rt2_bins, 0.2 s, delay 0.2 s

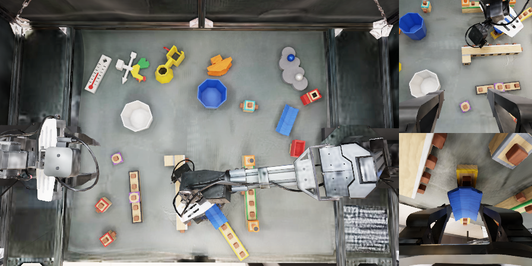R -161 -35 53, -43 -29 -86, 58 -81 -2, 43. L -8 235 270, 0 -57 -82, -100 1 0, 55. Camera -8 10 864, 10 -1 -100, 1 -100 1

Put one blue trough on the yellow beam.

0 129 127 127 128 128 128 129 128 128 128 128 128 128 24
